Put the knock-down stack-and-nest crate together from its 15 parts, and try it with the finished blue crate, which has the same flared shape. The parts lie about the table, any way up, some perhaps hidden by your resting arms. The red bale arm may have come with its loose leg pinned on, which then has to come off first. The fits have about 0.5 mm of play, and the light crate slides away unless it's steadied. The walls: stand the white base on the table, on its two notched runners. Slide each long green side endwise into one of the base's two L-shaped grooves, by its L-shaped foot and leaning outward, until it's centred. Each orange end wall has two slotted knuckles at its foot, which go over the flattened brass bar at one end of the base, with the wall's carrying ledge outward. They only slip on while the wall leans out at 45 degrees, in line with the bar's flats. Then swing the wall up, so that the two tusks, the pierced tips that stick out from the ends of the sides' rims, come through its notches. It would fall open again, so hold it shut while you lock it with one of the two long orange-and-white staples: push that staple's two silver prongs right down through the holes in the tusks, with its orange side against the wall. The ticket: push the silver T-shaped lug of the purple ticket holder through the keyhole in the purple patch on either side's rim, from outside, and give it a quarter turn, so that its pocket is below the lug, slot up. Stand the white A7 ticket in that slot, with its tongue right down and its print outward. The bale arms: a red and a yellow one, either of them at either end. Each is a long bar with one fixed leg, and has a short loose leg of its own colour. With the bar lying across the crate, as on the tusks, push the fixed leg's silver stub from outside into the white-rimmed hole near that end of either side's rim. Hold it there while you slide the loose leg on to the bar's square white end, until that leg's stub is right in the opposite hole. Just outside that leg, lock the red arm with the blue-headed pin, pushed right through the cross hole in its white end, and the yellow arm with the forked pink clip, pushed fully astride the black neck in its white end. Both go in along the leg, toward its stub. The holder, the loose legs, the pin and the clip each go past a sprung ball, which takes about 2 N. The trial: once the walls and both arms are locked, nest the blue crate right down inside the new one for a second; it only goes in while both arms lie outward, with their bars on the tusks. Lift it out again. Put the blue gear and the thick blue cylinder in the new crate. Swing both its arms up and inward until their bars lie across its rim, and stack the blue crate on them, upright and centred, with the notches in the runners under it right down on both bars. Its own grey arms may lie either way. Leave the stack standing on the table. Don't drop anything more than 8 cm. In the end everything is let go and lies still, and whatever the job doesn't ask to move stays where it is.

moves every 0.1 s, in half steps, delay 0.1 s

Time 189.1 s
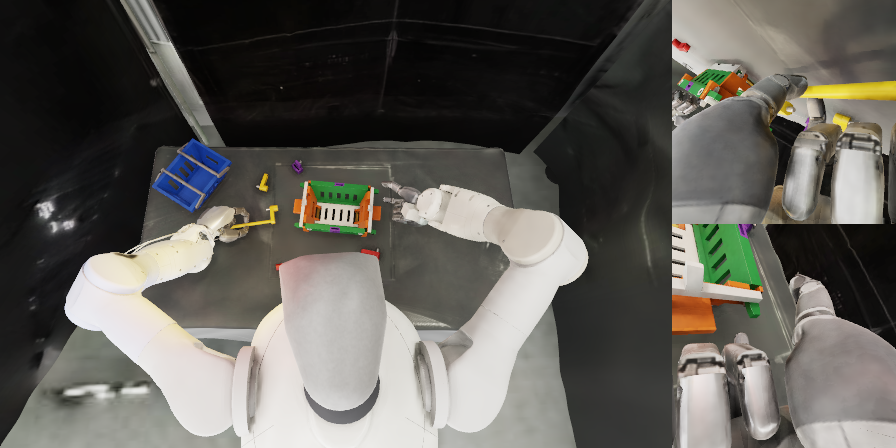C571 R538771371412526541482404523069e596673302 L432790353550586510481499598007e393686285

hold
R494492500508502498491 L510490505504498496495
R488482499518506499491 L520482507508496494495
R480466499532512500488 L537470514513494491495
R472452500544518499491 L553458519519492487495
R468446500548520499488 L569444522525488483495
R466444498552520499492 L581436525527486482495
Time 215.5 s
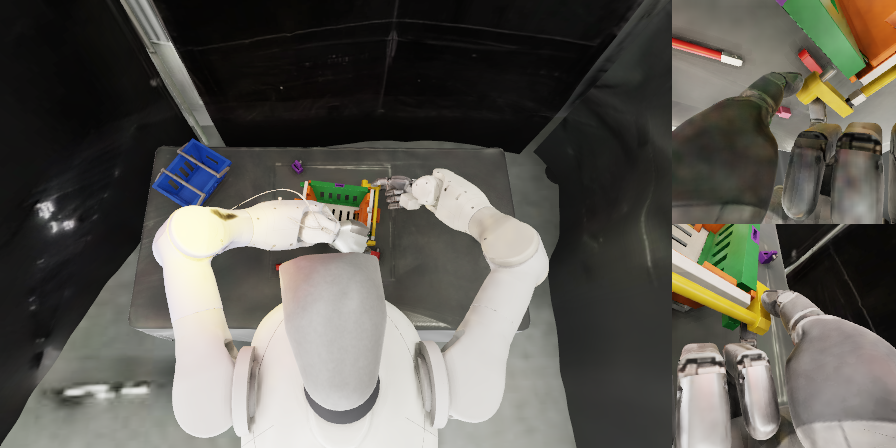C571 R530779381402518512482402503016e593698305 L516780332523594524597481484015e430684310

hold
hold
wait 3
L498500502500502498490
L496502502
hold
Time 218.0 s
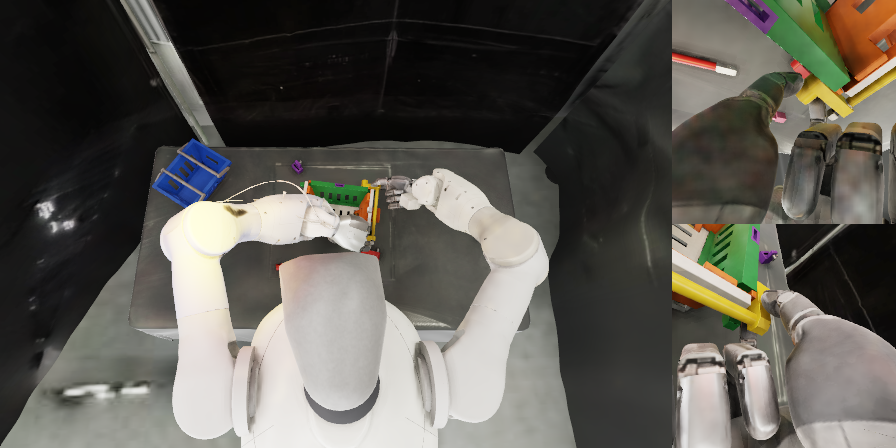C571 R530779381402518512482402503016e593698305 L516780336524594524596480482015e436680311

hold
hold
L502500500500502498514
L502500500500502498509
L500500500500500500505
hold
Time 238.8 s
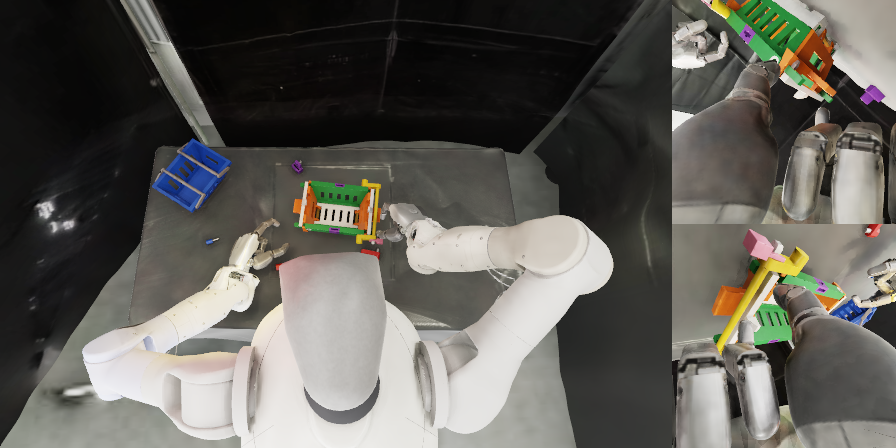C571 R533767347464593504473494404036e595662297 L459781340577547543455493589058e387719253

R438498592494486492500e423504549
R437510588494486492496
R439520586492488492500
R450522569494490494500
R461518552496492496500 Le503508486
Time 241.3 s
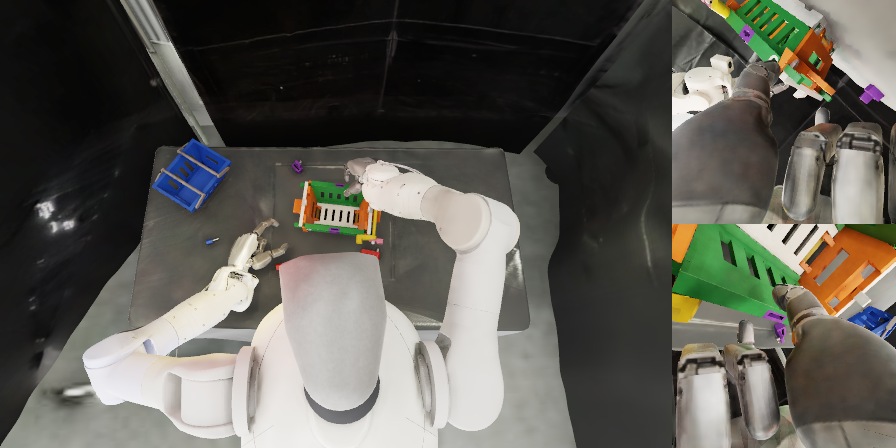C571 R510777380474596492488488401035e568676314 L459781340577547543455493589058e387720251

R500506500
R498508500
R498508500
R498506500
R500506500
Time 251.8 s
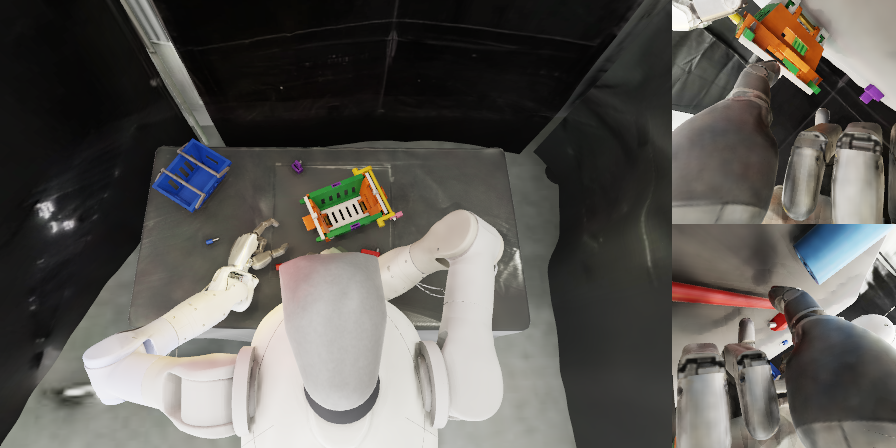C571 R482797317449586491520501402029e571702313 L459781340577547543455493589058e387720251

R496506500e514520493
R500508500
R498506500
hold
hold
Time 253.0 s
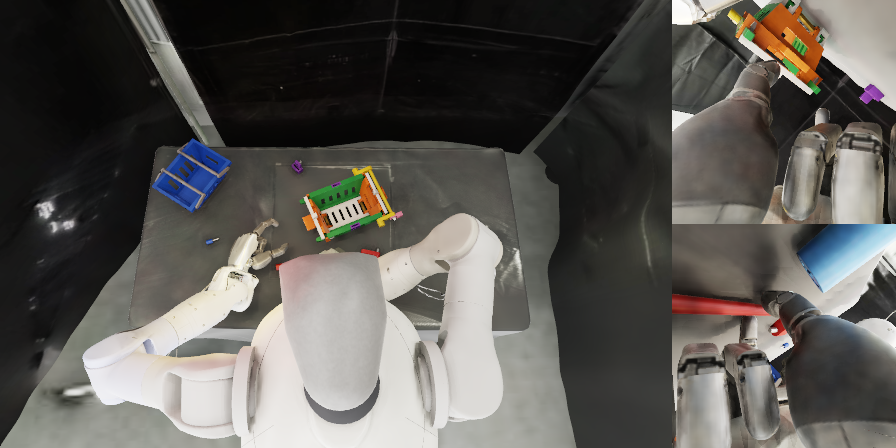C571 R481799317449586491520501402013e572705312 L459781340577547543455493589058e387720251

R500500500500500500488e510508497
R502502500500500500495
R500502500500500500495
R500502500500500500495
R500488500
R500476500
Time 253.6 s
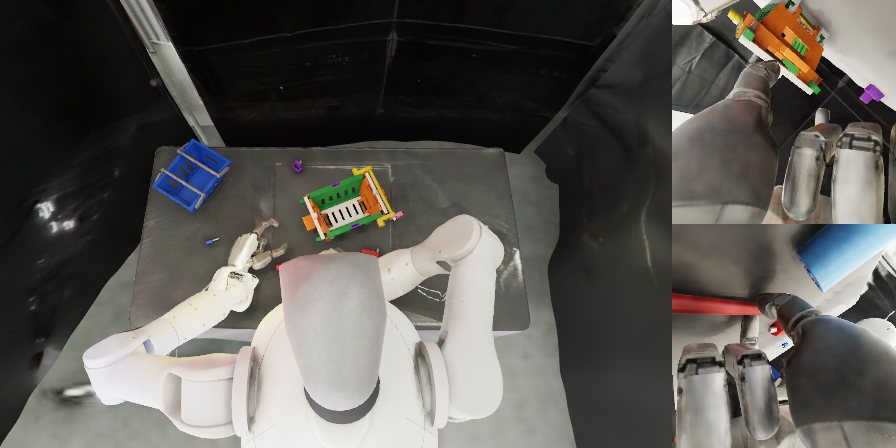C571 R481798317449586490520501402007e573705312 L459781340577547543455493589058e387720251

R500472502
R500482502
R500482502
R500476500
R500472502
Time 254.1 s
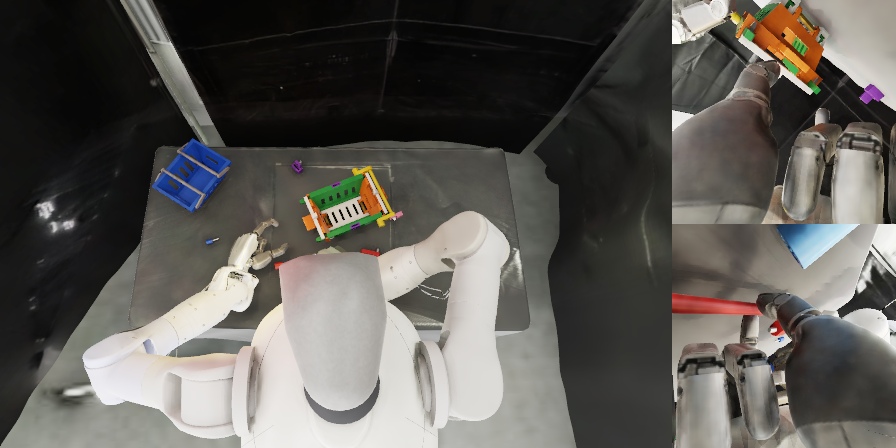C571 R481792317449586490520501402007e575702313 L459781340577547543455493589058e387720251

R502482502e514494497
R502494502e510504497
hold
hold
hold
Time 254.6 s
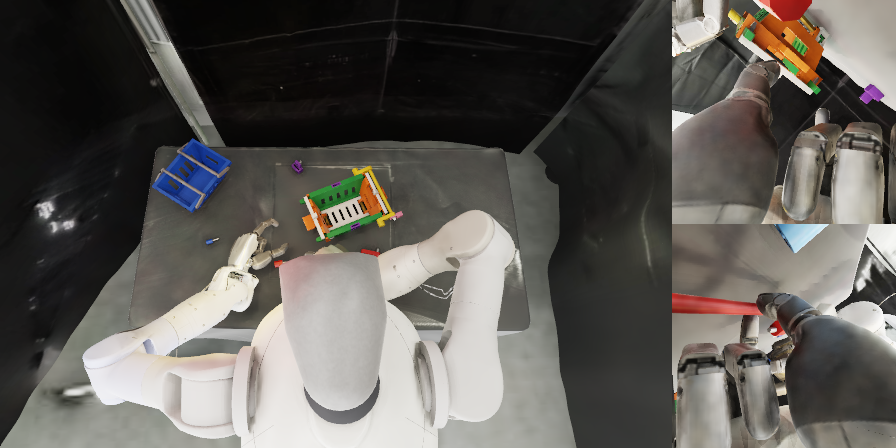C571 R481789317449586491520501402007e579700311 L459781340577547543455493589058e387719251

R502490492494498506496 L498486504492494496494
R507482486485496511496 L498474508487490491494
R515466477473492520496 L497452514479484487491
R520454465464490528496 L499432516471476480493
R524446461458490532496 L497416520465470476491
R526440460452488533496 L495406524462466474494
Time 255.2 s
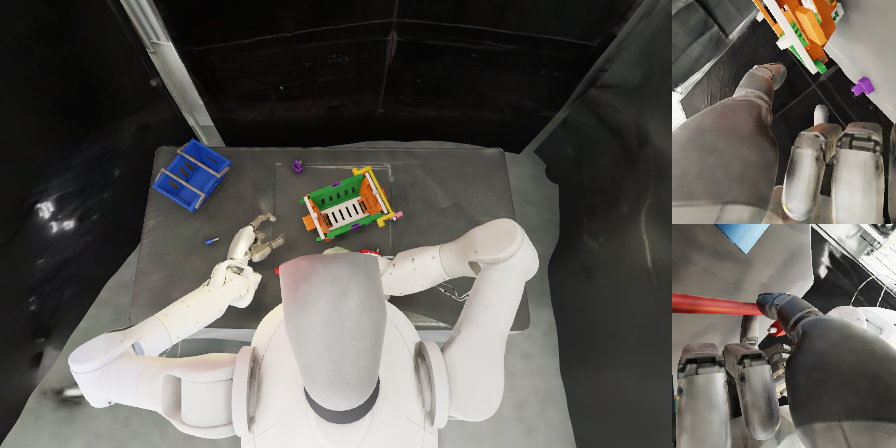C571 R485779308435566463530479407007e592701305 L459766344576545547439522576043e384712252

R528442468450490533496 L496404526462466474492
R526446475448492531496 L497406524460466474494
R523450483446494527496 L499414524460468472500
R523452485444494525496 L498426526462468472500
R519456491451496521496 L496440530464466474500
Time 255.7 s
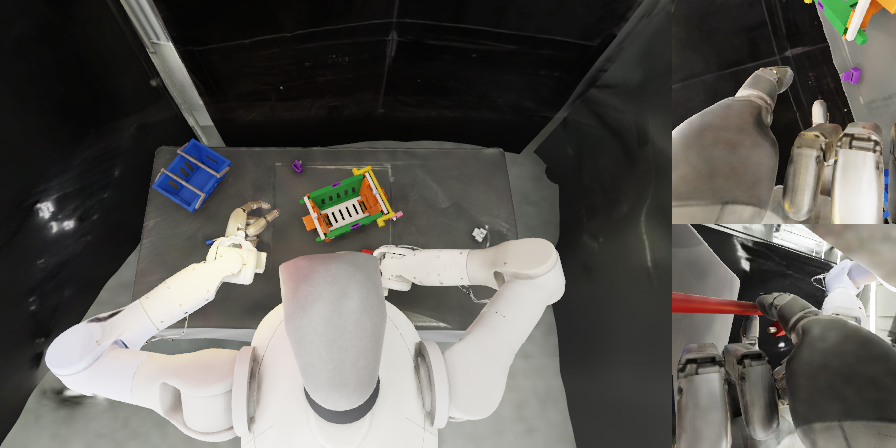C571 R491765302427524436546449427007e603702297 L458746350573546552432560543034e382701257

R516460499459500518496 L492450534458460471500e512400569
R509466517472506506496 L490454535452456469500e516400561
R502470532484512495496 L490458535452454467500e534358564
R493466556495520484496 L494460536454454469500e549352559
R487464577502528474496 L484460541448450469500e551372549
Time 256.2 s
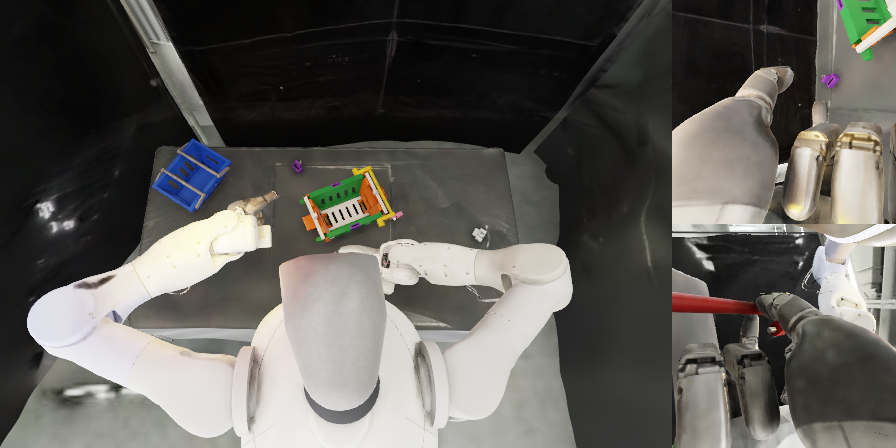C571 R493755308420503440542432440007e606699295 L459739355569548554445584496034e386678272

R484460595508534468496 L485464543456454473500e550402543
R482458605510536463496 L497474542467464478500e544436539
R478460607512536459496 L514496531487486491500
R476466605515534457496 L521512521496498498500
R474474599517530457496 L515512513
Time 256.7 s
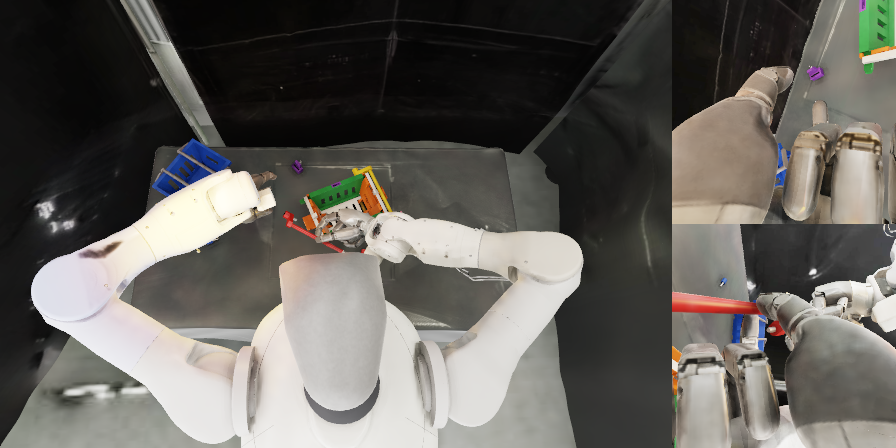C571 R488746334412535468498431428007e603689298 L459736364563552558463586464034e395663281

R472480593519528457496 L508508506e521476513
R478486571514522467496 L504502504e522468507
R481490553512514475496 L502496504
R488494535507510482496e443442515
R493494520505506490496e454442505
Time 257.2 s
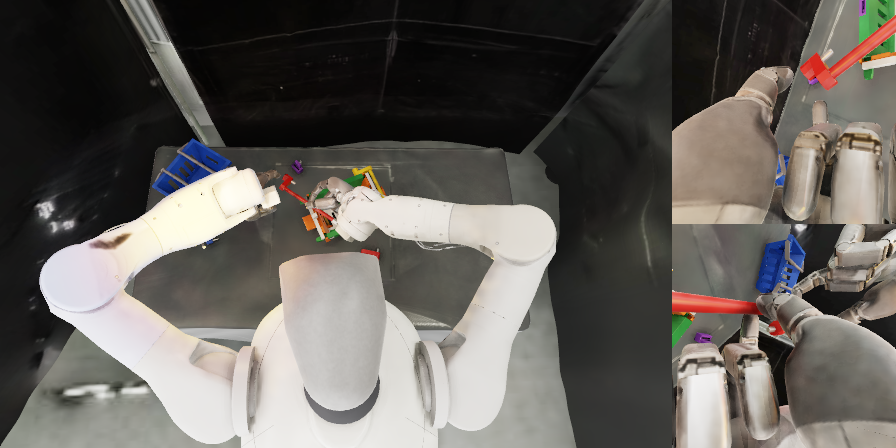C571 R482742354425566493461447425007e586675308 L461737365563552558463586464034e399659284

R495494516506502492496 Le520468501
R495498512502502496496 Le524460501
R500498506 L500494502
Re490482497
Re490484497
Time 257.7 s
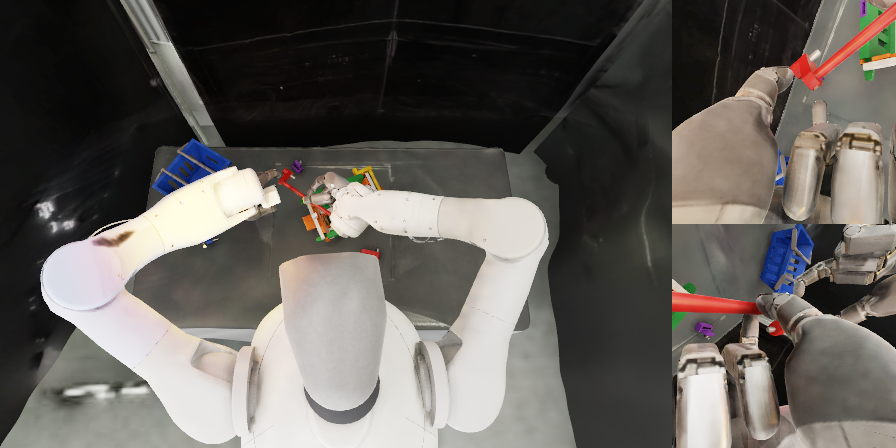C571 R482742357427568496457450425007e580669308 L461737365563551558463586464034e401656284

hold
hold
hold
hold
hold
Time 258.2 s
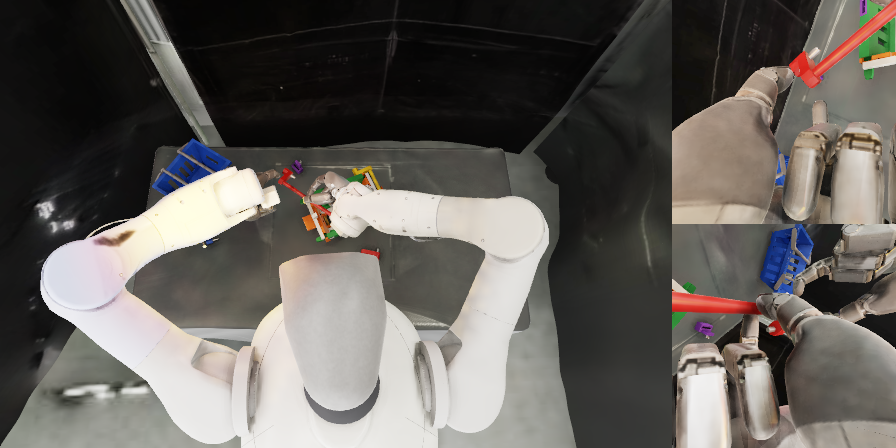C571 R482742357427568496458450424007e579667308 L461737365563552558463586464034e401655285

hold
hold
L504504504
L508508508498500502500
L508508508e529478514
L508506506e533472512
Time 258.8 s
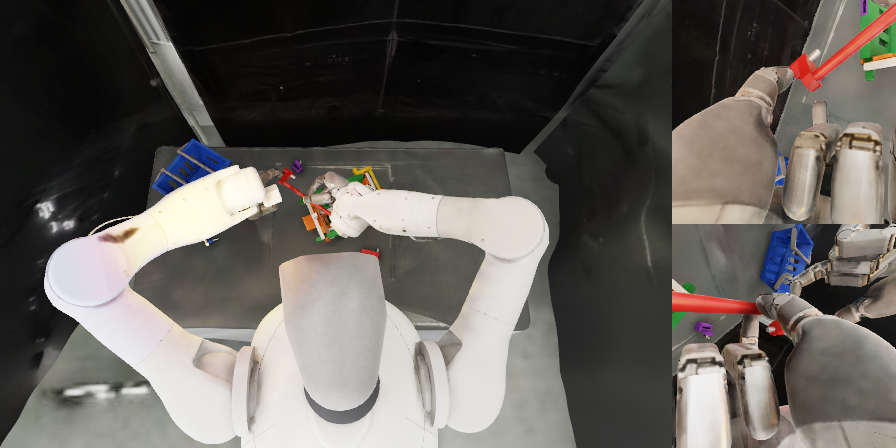C571 R482742357427568496458450424007e579667308 L462739366563553557463585463034e404654286

L506502506
L506506504498500500500
L506506506e525484510
L506504504e529478510
L504502504500500502500
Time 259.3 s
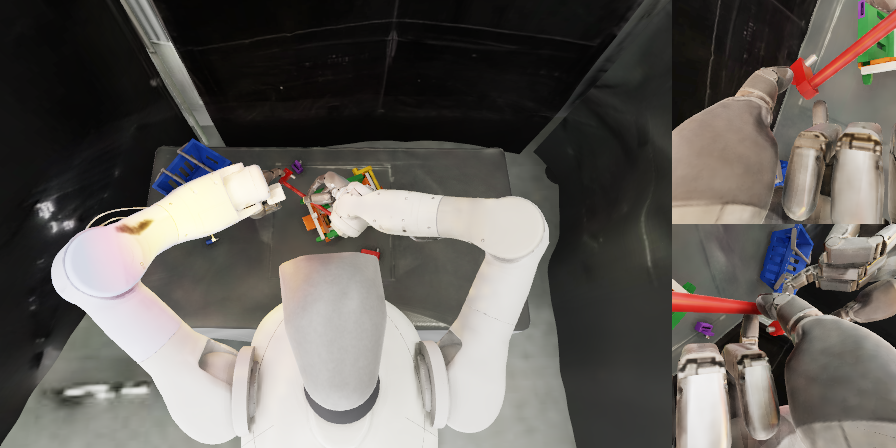C571 R482742357427568496458450424007e579667308 L464740368563553557463585462034e410650289

L502504504
L504504504
L506504504e524486507
L504504504e528484508
L504502506
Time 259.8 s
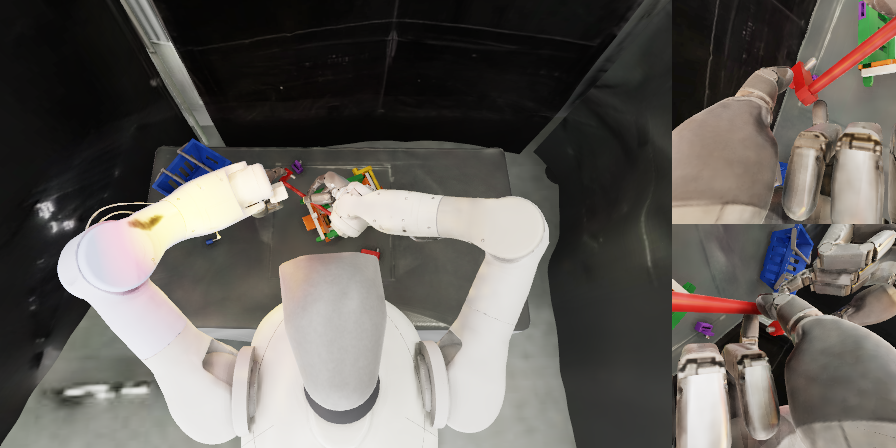C571 R482742357427568496458450424007e579667308 L465741369563553557463584462034e414648291

L504504506
L504504504
L504504504
L504502502e518490505
L502500500500500500490e518488503
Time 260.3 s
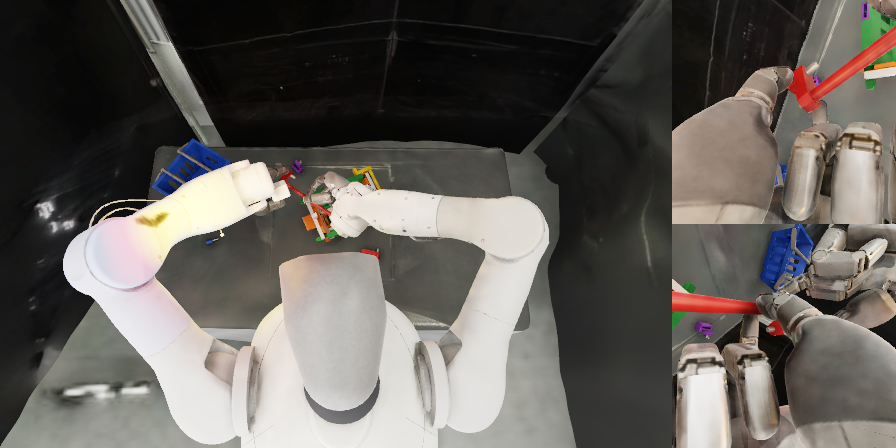C571 R482742357427568496458450424007e579667308 L466742370563553557463584462034e416648292

L500498502500500502490
hold
hold
hold
hold
L500502500500500500476
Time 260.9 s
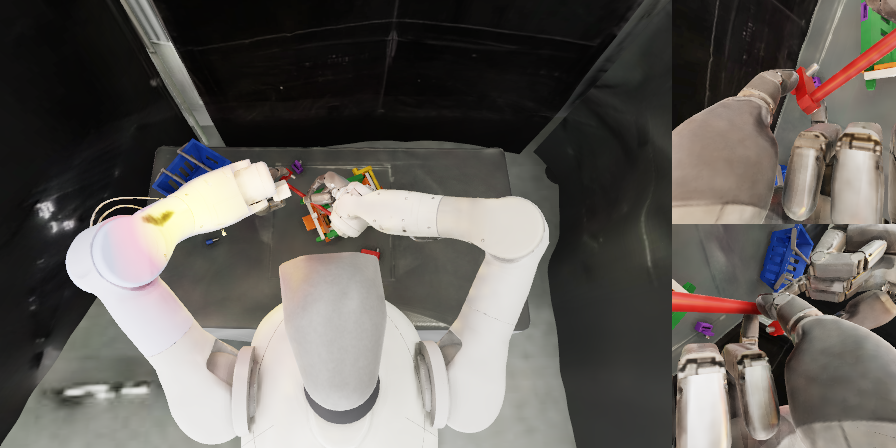C571 R482742357427568496458450424007e579667308 L466741370562554557462584462024e418646292

L500500500500500500476
L500500500500500500487
L500502500500500500487
L500500500500500500487
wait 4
R500500500500500500521
R500500500500500500521
R500500500500500500513
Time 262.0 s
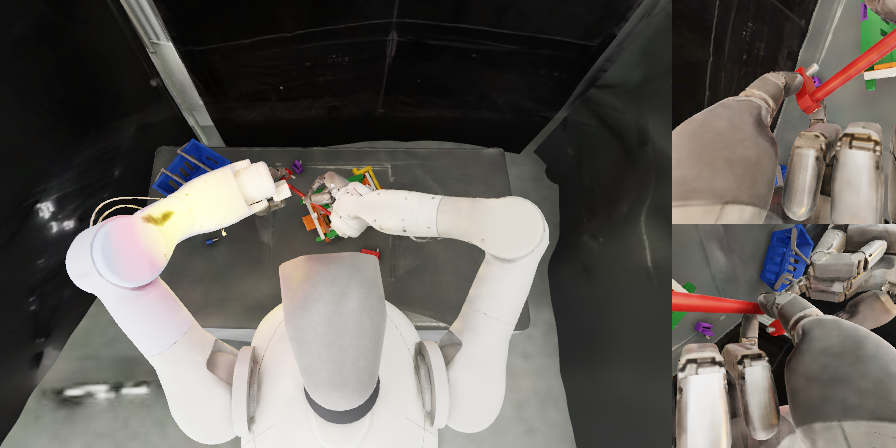C571 R482742357427568496458450424021e580667308 L466741370562554557462584462016e418646292

hold
hold
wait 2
R508492500
R516484501
R520482501e503464484
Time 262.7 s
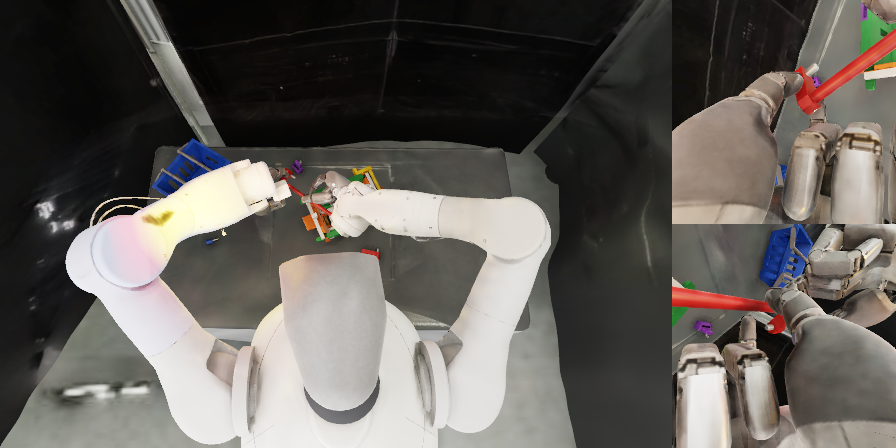C571 R483740357427568496458450424023e580665307 L466741370562554557462584462016e418646292

R520484501e495458484
R518482501
R518482501
R520482501e501468482
R518484501e495464482
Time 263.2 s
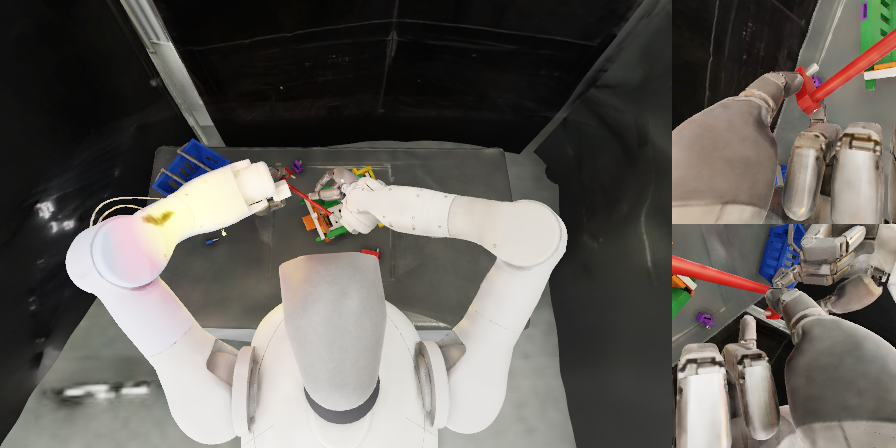C571 R488736357427568496457450425023e582659304 L466741370562554557462584462016e418646292

R508490500
hold
hold
hold
L502512502500506496490
L506522506502512492490
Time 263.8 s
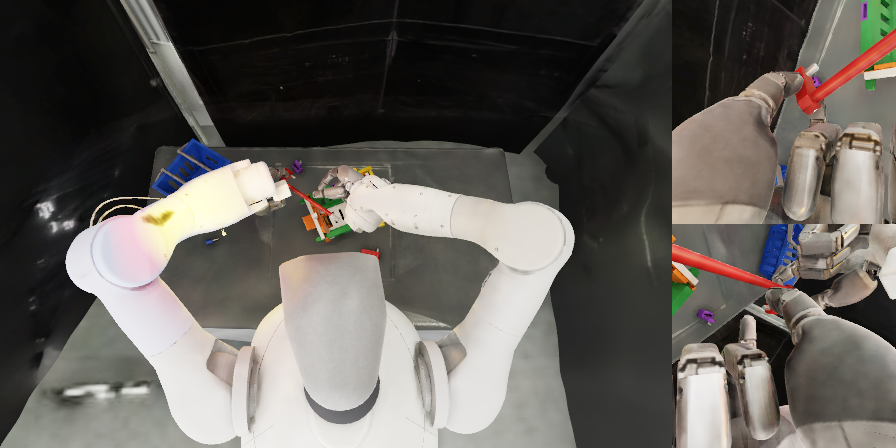C571 R490734357427568496457450424023e582655302 L466742370564553556462585463016e418649293

L509540513505520486490
L511552517507528482490
L513572519509536477490
L519584523512544473490
L519590519510542475490
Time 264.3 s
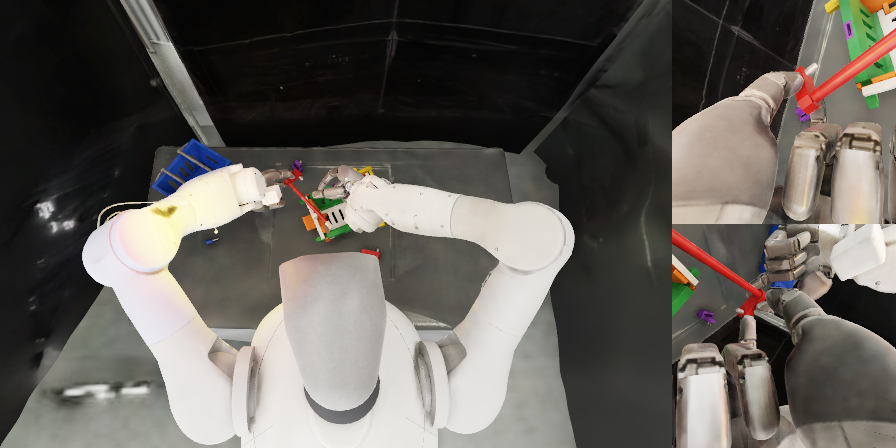C571 R490734357427568496458450424023e582655302 L470758376587534536471594481016e418663300

L521586519510542475490
L515576511505532480490
L512566501503520486490
L508546498502512492490
L506534492
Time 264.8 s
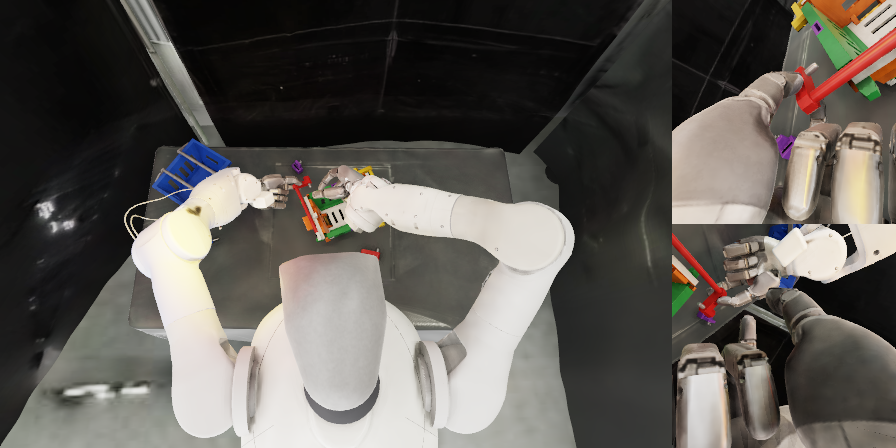C571 R490734357427568496458450424023e582655302 L473776379598517514484598493016e422686307

L504518496
L502510498
hold
hold
hold
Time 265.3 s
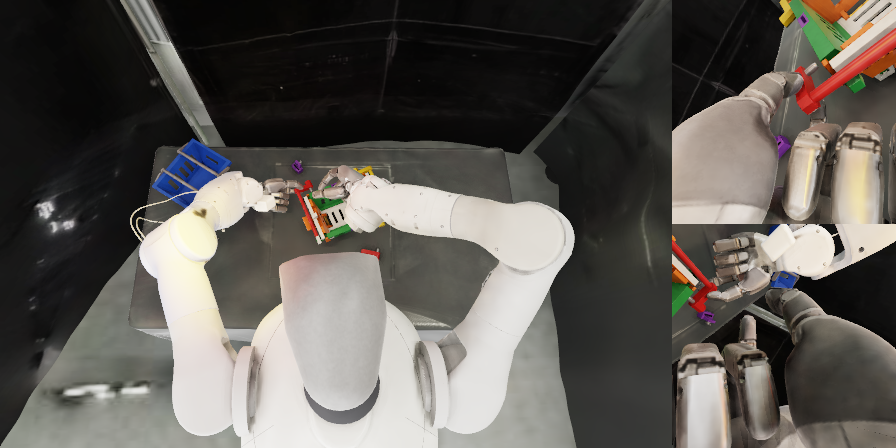C571 R490734357427568496458450424023e582655302 L474778379598517514484598493016e423689308

hold
L502500496
L502500494
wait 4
L498500500502498502490
hold
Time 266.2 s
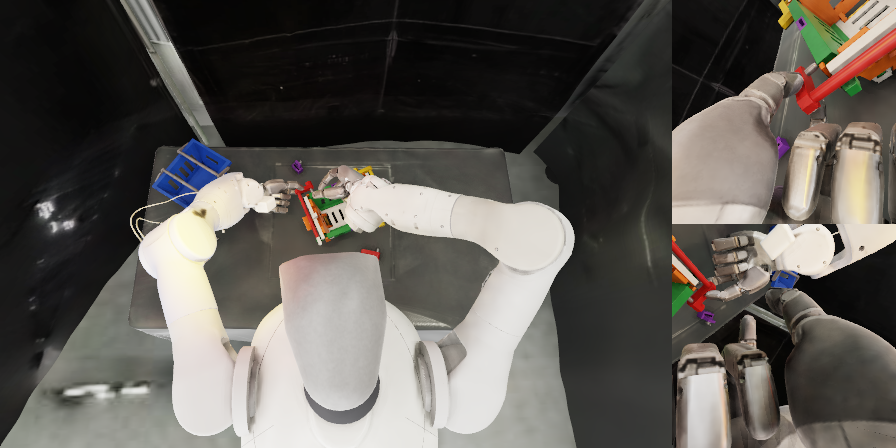C571 R490734357427568496458450424023e582655302 L474779378597517514483598493016e423689308

hold
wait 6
L500500496
L502500494
L502500494
L502500496
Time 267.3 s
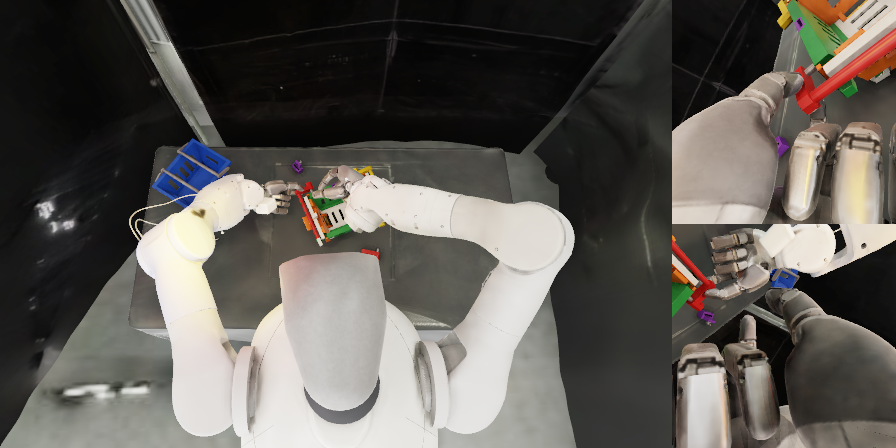C571 R490734357427568496458450424023e582655302 L475778377597518514483598494016e423688307

L502500496
L502500494
L502500494
L502500496
L502500496
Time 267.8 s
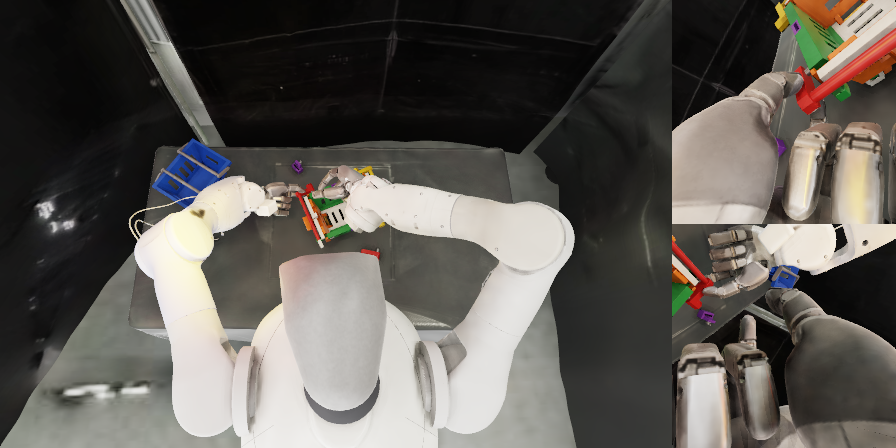C571 R490734357427568496458450424023e582655302 L475778376597518514483598494016e422687307

L502500494
L502500492e508490502
L500500496e510492505
hold
hold
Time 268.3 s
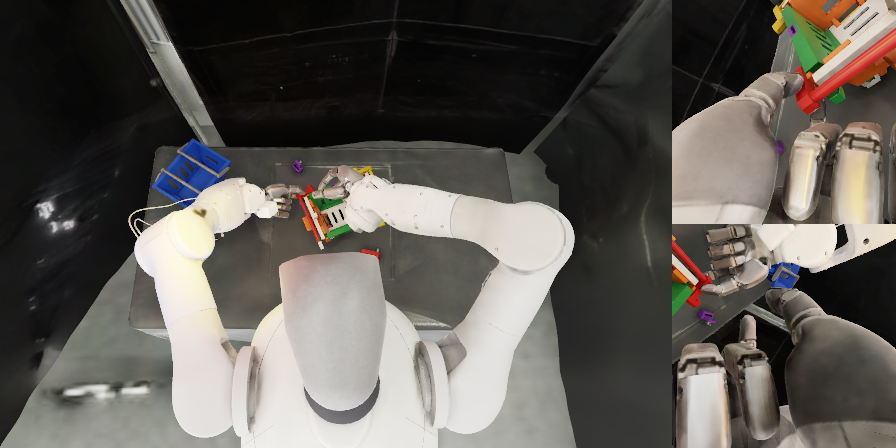C571 R490734357427568496458450424023e582655302 L475778374597518514483598494015e423685308

hold
hold
L502500498
L502500496
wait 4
R506508496506492496500
R513516491510484495500
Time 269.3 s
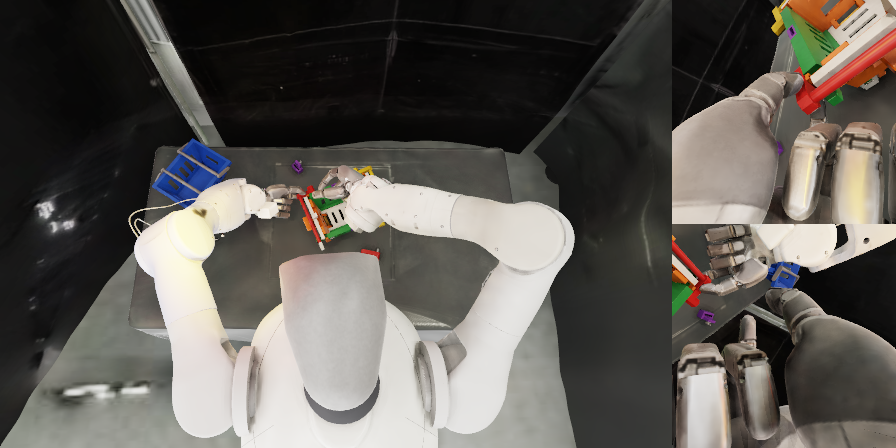C571 R491735357428569495459452422023e582655301 L476778374597518514483598494015e423685308

R523528485515470491505
R531538480521458485505e500490494
R535544476525452483505e496490496
R536546474525450483500
R538548474525450483500
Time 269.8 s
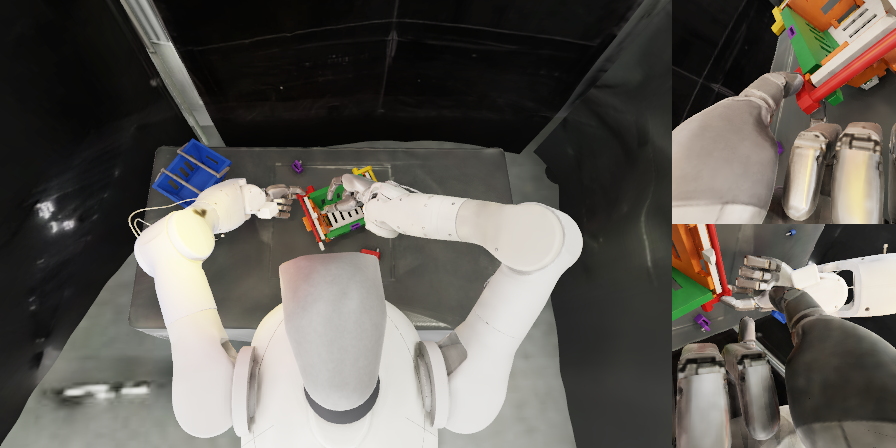C571 R499745351442580485489474404029e582654301 L476778374597518514483598494015e423685308

R538548474525448483500
R536550472525448483500
R536550472527448484500
R538548474527448484500
R538548474525450483500
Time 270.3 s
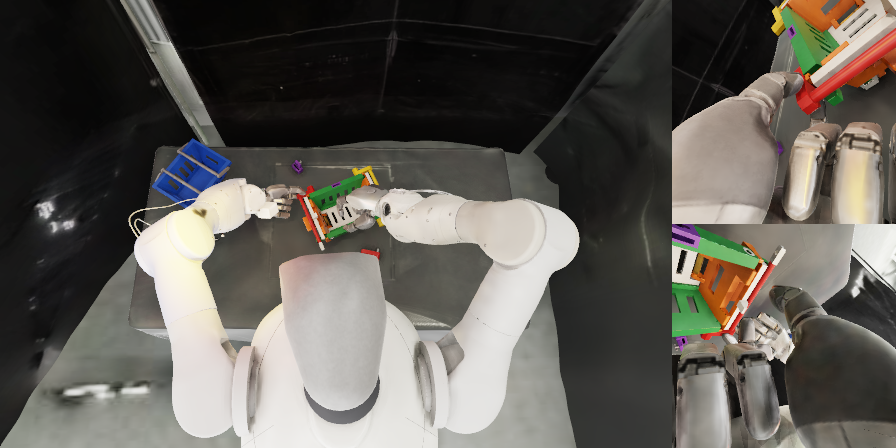C571 R509759343465592483537497407029e578654302 L476778374597518514483598494015e423685308

R536550474525450483500
R536550474527448484500
R536548474527448484500
R536548474525448483500
R536548474525448483500
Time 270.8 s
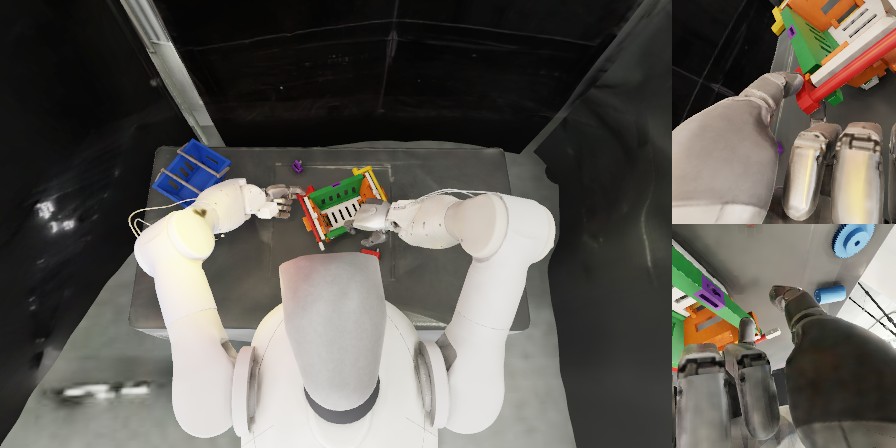C571 R520772336486599495578508438029e569656306 L476778374597518514483598494015e423685308

R536548474527448484500e477518513
R536548474527448486500e489522513
R535548476525450485500
R529542478521458485500
R523534481519464489500e522520507
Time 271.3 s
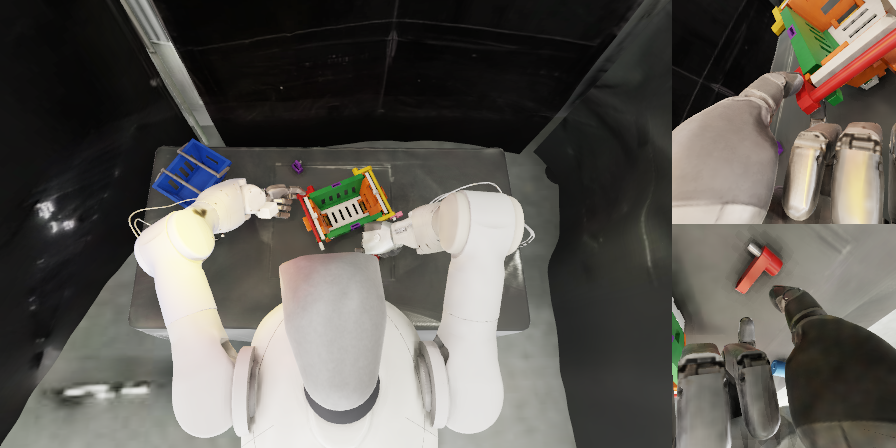C571 R529785329499599517598504483029e563660309 L476778374597518514483598494015e423685308

R517524485512474493500e548518503
R510514493506488496500
R506508496504492498500
R504506498504494498500e526508500
Re526506498
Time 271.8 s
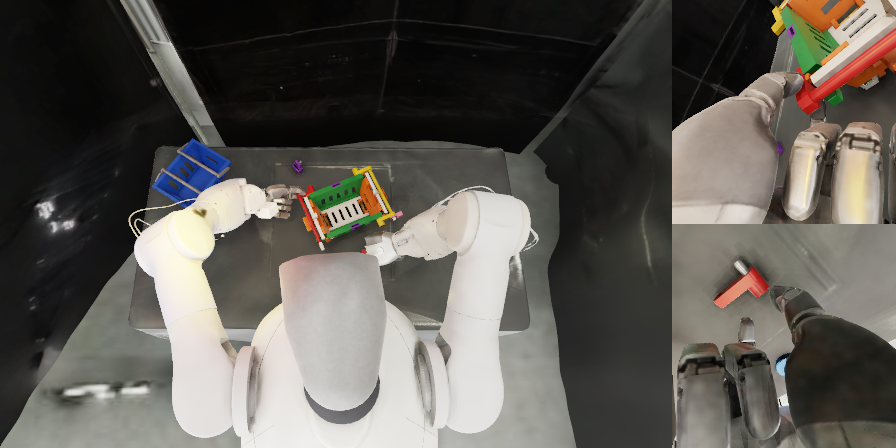C571 R533789327501597524600500498029e566663310 L476778374597518514483598494015e423685308

hold
hold
hold
R498506500
R498512502
R500512506
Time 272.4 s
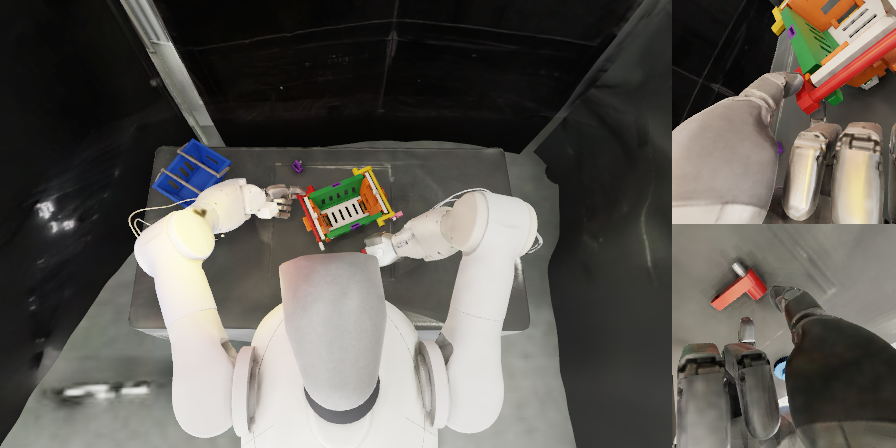C571 R533791327500597524600500498029e569665310 L476778374597518514483598494015e423685308

R500512504
R498510502e512514503
R498510504e514514503
R500510504
R498508502
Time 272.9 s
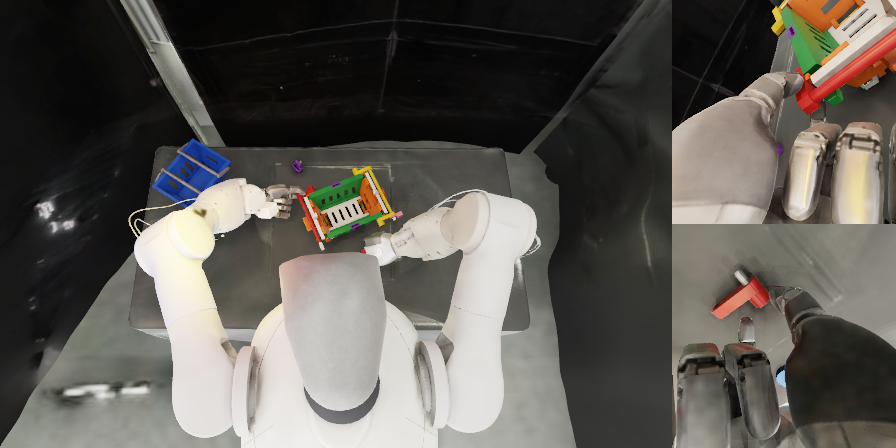C571 R532794328500597524600500498029e570668311 L476778374597518514483598494015e423685308

R498506502
R500504502
R500506502
R500506504
R500506502
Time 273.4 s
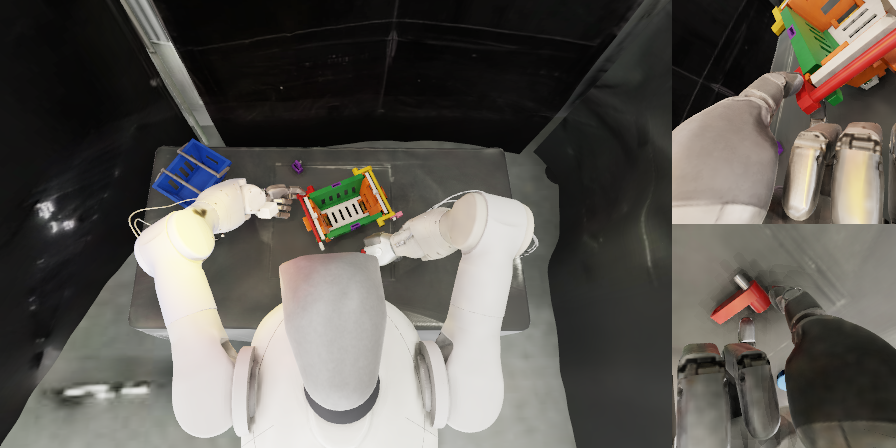C571 R532795329501597524600500498029e570670312 L476778374597518514483598494015e423685308

R498508502
R498508502
R500506502
R500506502
R498506502
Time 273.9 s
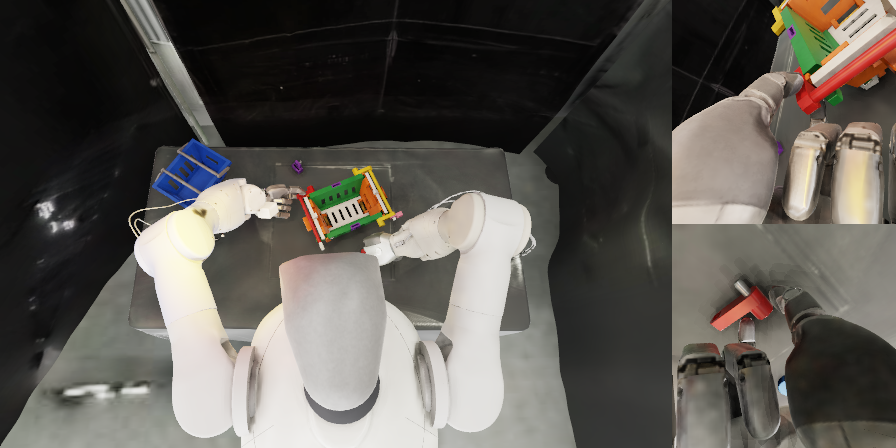C571 R533797329501597524600500498029e570671312 L476778374597518514483598494015e423685308

R498504500e510508501
Re510504499
hold
hold
hold
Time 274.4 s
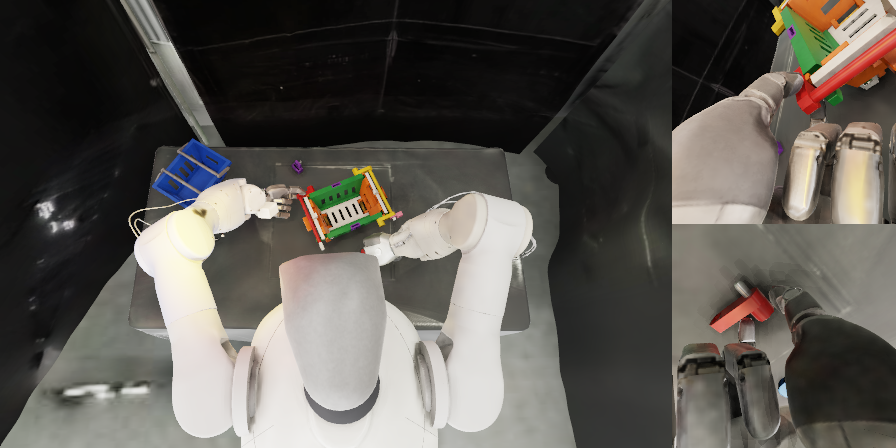C571 R532798329500597524600500498029e571672312 L476778374597518514483598494015e423685308

R500502500500502502491
R500504498500502502491
R500504498500500500495
R500506498
R500504500500500500480
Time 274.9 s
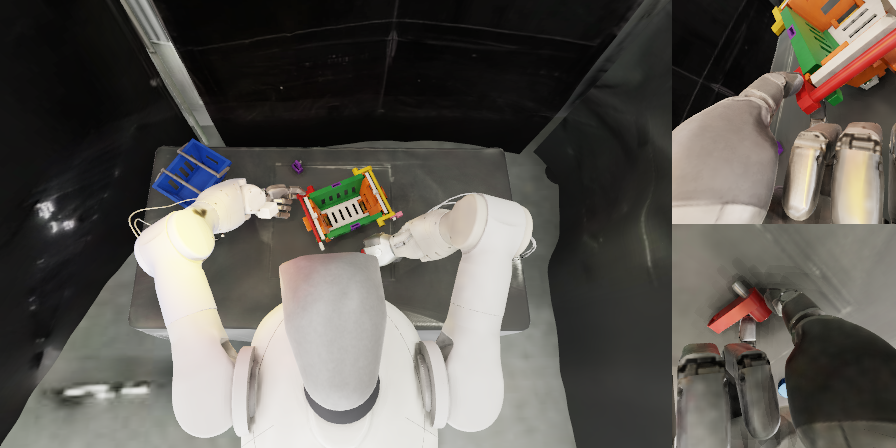C571 R532799329500597524600500498021e572673312 L476778374597518514483598494015e423685308

R500500500500500500480
R500500500500500500486
R500500500500500500486
R500500500500500500486
R500488500
R500476500
R500472502
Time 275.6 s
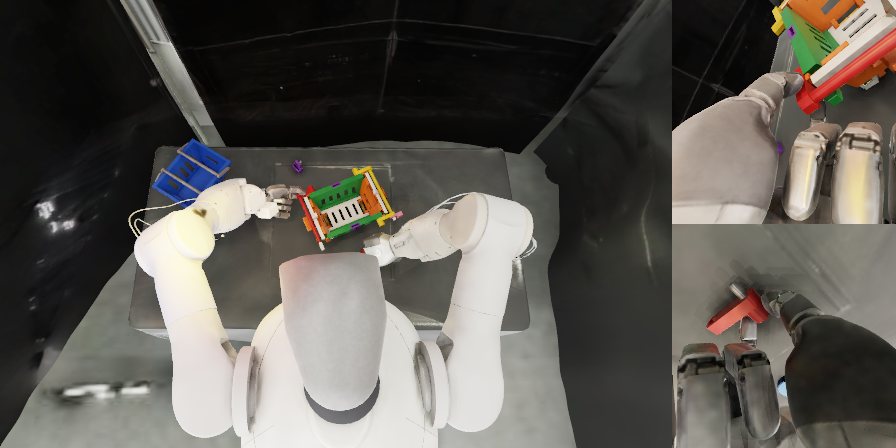C571 R532796329500597524600500498016e572671312 L476778374597518514483598494015e423685308

R500482500
R500482500
R502476500
R500472502
R500482500
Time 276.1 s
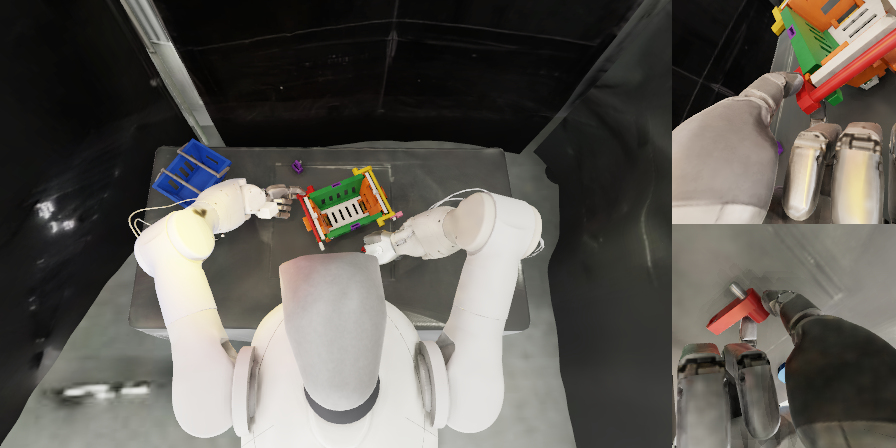C571 R532790329500597524600500498016e572666310 L476778374597518514483598494015e423685308

R500494500
hold
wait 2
R488494499498492502490
R476490499498486506490
R456482495500474508490
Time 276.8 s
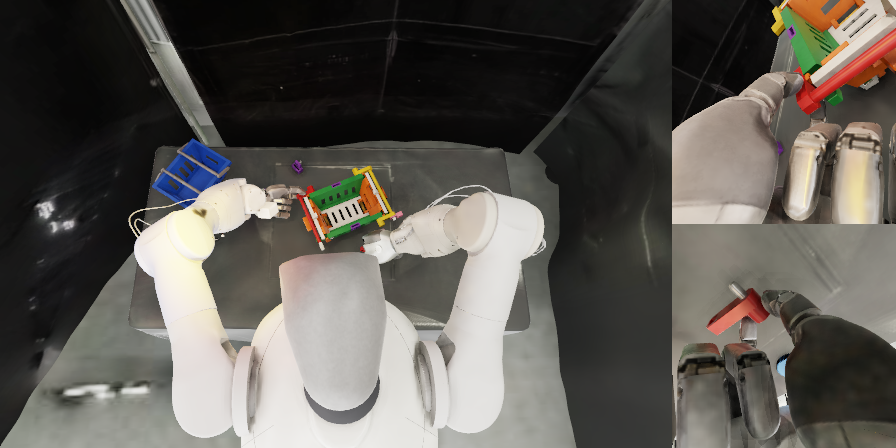C571 R530788329497597523600502503016e571665310 L476778374597518514483598494015e423685308

R442474493499462510490
R430468494499456514490e496508504
R424466491497454514490e502516506
R432472494497458512490
R438478498499462512490
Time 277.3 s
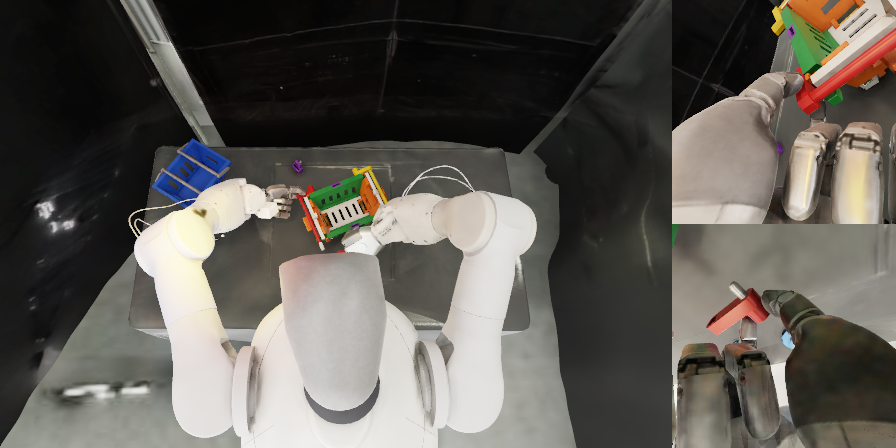C571 R511780327477596516590514542016e569667311 L476778374597518514483598494015e423685308

R454492503500474508490e501532510
R469504510500486504490e515540509
R485506511
R494504506
R498502502e512514501
